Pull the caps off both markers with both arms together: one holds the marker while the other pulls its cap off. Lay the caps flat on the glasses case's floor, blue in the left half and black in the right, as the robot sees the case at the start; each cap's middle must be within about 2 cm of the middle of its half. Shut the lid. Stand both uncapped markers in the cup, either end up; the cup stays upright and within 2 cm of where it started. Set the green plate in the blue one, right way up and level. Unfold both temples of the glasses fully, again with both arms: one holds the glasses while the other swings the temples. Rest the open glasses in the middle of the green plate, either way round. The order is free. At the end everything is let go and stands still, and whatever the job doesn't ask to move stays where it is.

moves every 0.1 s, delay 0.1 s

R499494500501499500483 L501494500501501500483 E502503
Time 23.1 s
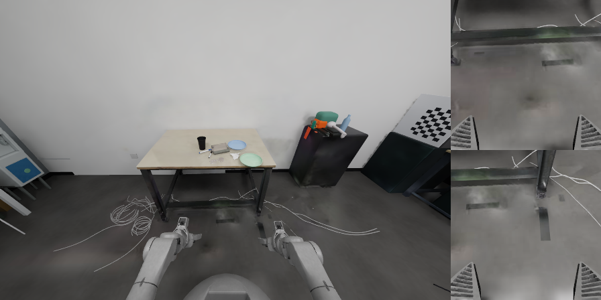C532 R567716343502588547600498499119e553607228 L448714346500587549600500499119e437607229 E500533

R498488500502498501483 L501489500502502500483
R497487497502497501493 L502487497502503499493
R496488496502497501500 L502488496502503499500
R495488496502497501500 L503488496502502499500
R494488496503497501500 L503488496502502499500
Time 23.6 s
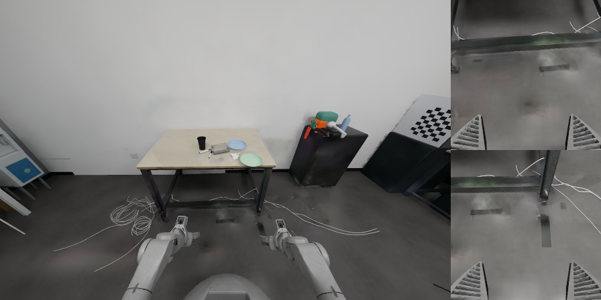C532 R567709344500586551600499502101e555607225 L448708347502585553600500496101e435606225 E500533

R494487496503497501500 L504487497502503499500
R494492497 L503493497
R494492498501498501483 L503493496502502500483
R494489498502497501483 L503490496502502499483
R494487497502497501492 L503486498503503499492
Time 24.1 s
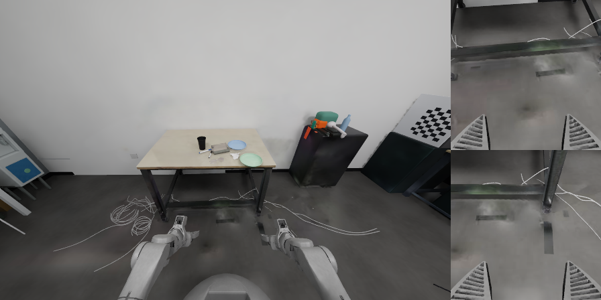C532 R565703343497584554600499506087e557606220 L449702346505583556600499493087e433605221 E500533

R494487497502497501500 L502486499503503499500
R494487497503497501500 L501486499503502499500
R495488497502497501500 L501486499503502500500
R495487497502497502500 L502486499503503500500
R497492498 L502491499
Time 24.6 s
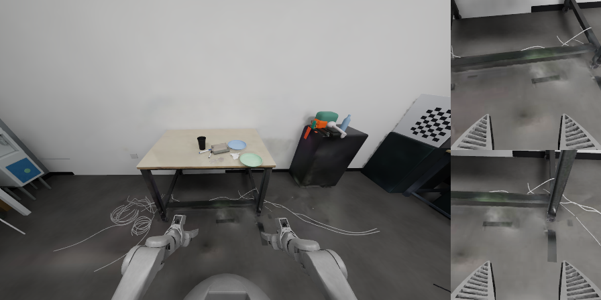C532 R563696343493581558599500511082e560605215 L450695345508580560599499489082e431603216 E500533

R500492497502499500483 L502491499502502499484
R498488499503498500483 L503488499502502499484
R498486498503498501493 L501485499503502499492
R499486498502498501500 L502486499503502499500
R499486498502498501500 L502486499503503499500
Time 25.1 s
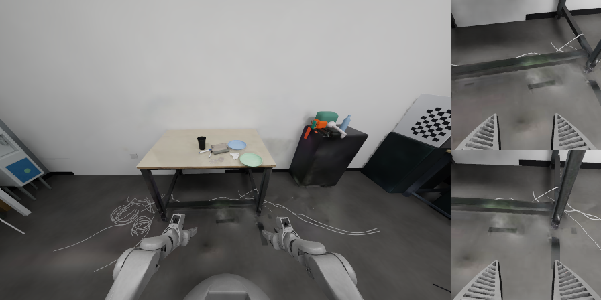C532 R562690343490578561599501514064e562604211 L451689345511577563599498485065e429602213 E500533

R498487498503497501500 L502486499503503499500
R498487498503497501500 L501486499503503500500
R500491498 L501491499
R500491499501499500483 L501490499502501499483
R499488499502498501483 L502487500502502499483
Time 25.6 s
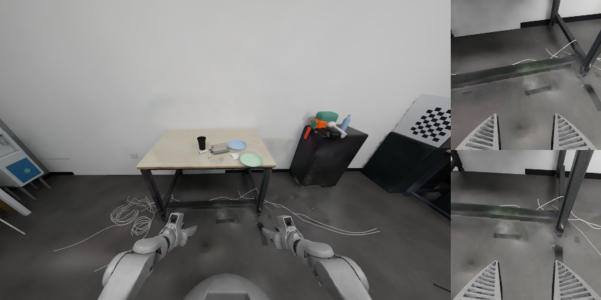C532 R561684343487576564598501518060e564602208 L451683345514574565598498481060e426600210 E500533

R498487498503498501492 L503485499503503499493
R498486498503498500500 L502486499503503499500
R498486498502497501500 L502486498503502500500
R499486499503497501500 L502485499503502500500
R499486499503498501500 L502485499503503499500
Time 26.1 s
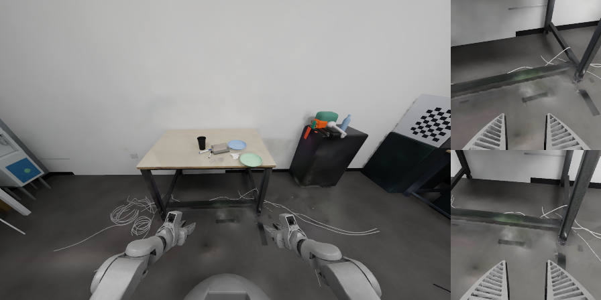C532 R559676343483572567597502523046e567601205 L452676345517571568597498477047e424598206 E500533

R498491498 L501490500
R499491499502498500485 L502491499502502500485
R498488498502497500485 L502488499503502500485
R498486498503498501494 L502485499503502499493
R498486499503498501500 L502485499503503499500
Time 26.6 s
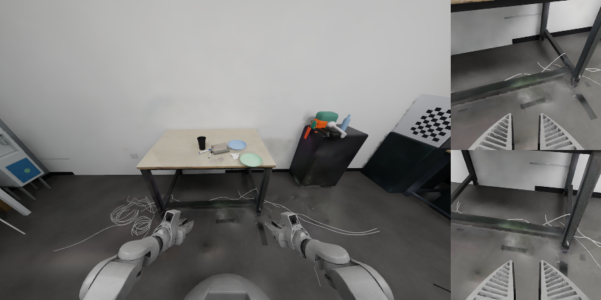C532 R558670343480569569596501526030e569599202 L453670344520568570596499474030e422595204 E500533

R498486498502497501500 L503485499503503499500
R498485499502497501500 L503485499503503499500
R498486499503498501500 L503485499503503499500
R499491499 L502491499
R499491498502498500500 L502491499502501500500
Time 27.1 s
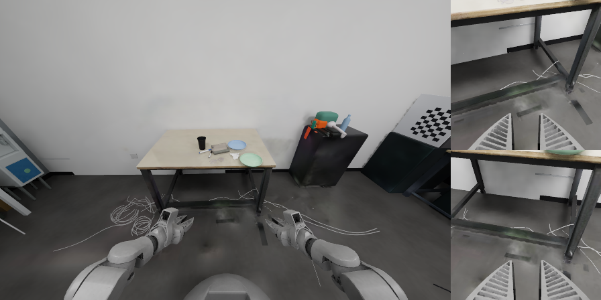C532 R557663342476565572595502530031e571598199 L454664344524564573595499469030e420593201 E500533

R498487499502498501500 L502487500502502500500
R498486499503498501500 L502485500503503499500
R498486499503497501500 L502485499503503499500
R497486498503497501500 L503485498503503499500
R497485499503498500500 L503485499503503499500
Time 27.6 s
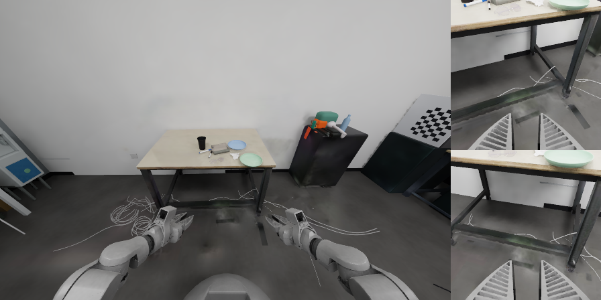C532 R556657342473562574594501534031e573596197 L454657344527561574594499466030e418591198 E500533

R497485499502498501500 L503486499503502500500
R499491499 L502490499
R499491499502498500500 L502490499502502499500
R498488498503497500500 L501487499502503499500
R498485499503497501500 L503485499503503499500
